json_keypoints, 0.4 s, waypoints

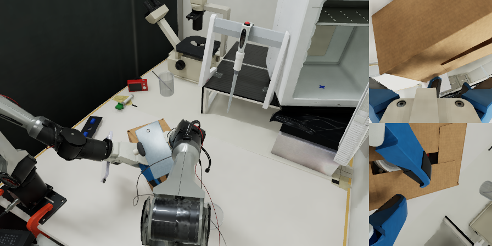R 306 -95 130, 39 42 -82, 44 70 57, 44. L 249 -79 117, 59 -48 -64, 78 52 33, 0. Camera -208 -416 820, 63 35 -69, 48 -88 -1
{"right": {"points": [258.3, -145.5, 228.1, 291.6, -117.7, 111.8, 319.6, -73.2, 147.9]}, "left": {"points": [178.0, -21.2, 193.8, 257.2, -74.1, 120.2, 241.5, -84.6, 113.5]}}

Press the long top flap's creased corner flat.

{"right": {"points": [258.3, -145.5, 228.1, 291.5, -117.8, 111.7, 319.6, -73.1, 148.0]}, "left": {"points": [176.0, -21.4, 197.1, 254.8, -75.4, 123.8, 239.0, -85.7, 117.2]}}
